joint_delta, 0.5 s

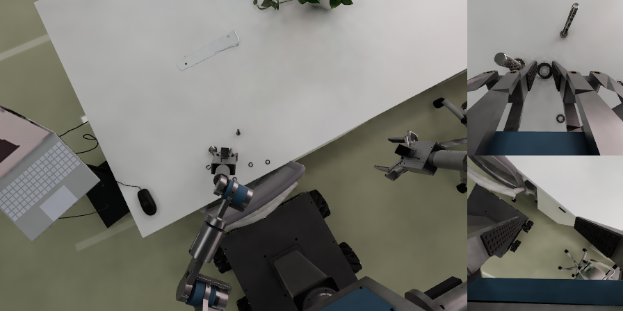R joints 144 -46 -94 -117 71 140 2, 347 -414 231, 25 3 -97, 57 -81 12, 93. L joints -128 -103 145 -61 -13 70 -25, 627 32 30, 37 -22 -90, -50 -87 0, 28. Camera 440 86 1205, 13 -6 -99, -46 -89 -1

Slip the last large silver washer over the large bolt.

L499591497296507569445495
